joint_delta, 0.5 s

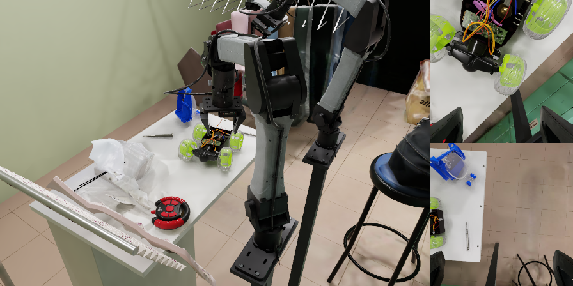R joints -13 78 98 -83 -6 -12, 280 -273 299, 46 1 -89, 2 -100 0, 98. L joints -39 93 80 -73 0 15, 235 44 139, 4 -3 -100, -80 -60 -2, 71. Camera -177 752 670, 43 -70 -58, -85 -52 0

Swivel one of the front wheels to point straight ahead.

L484533490509502533499
